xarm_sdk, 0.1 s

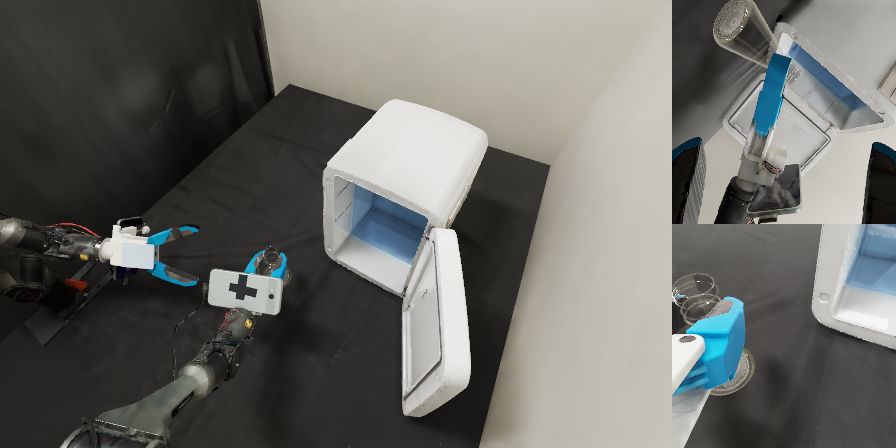R 440 -14 104, 80 49 -35, 53 -85 0, 34. L 304 76 174, 67 -72 -19, 58 34 74, 112. Camera 244 -437 874, 41 41 -82, 70 -71 0
right.set_servo_cartesian([439.5, -13.5, 104.1, 179.5, -69.4, 32.3])
right.set_gripper_position(214)
left.set_servo_cartesian([304.0, 75.7, 174.2, 104.2, 40.0, 52.0])
left.set_gripper_position(704)

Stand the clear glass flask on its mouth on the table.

right.set_servo_cartesian([442.2, -12.0, 114.1, 179.8, -70.5, 32.0])
right.set_gripper_position(0)
left.set_servo_cartesian([302.3, 78.0, 171.4, 105.8, 42.1, 53.7])
left.set_gripper_position(702)
